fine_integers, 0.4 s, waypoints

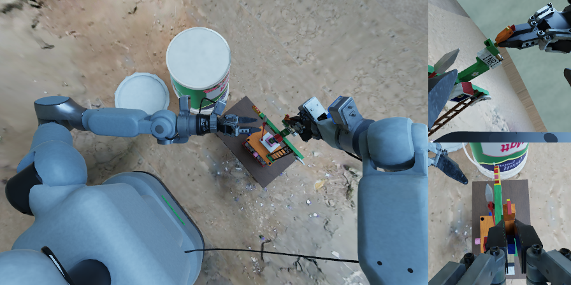R 548 -18 557, -2 48 -88, 100 3 -1, 10. L 474 30 551, 75 -65 7, -37 -33 87, 101. Camera 274 3 1205, 9 11 -99, 77 -64 0
54814,-1845,55709,-19064,-19601,-4840,954,47402,2959,55103,15795,2746,10854,10066

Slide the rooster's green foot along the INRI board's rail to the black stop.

54738,-2339,55717,-19151,-19488,-4772,0,47381,2939,55105,15798,2754,10847,10136
